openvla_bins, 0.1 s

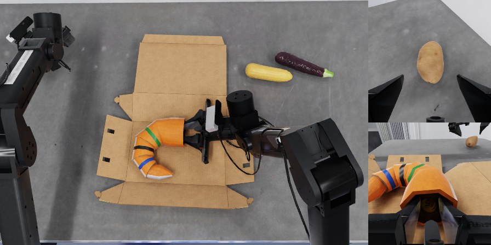R -15 27 903, -94 8 32, 9 -88 47, 28. L -391 -196 980, -44 -17 88, 63 -76 17, 85. Camera 848, -1 -46 -89

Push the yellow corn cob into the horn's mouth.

140 128 126 127 128 128 81 128 128 128 128 128 128 250
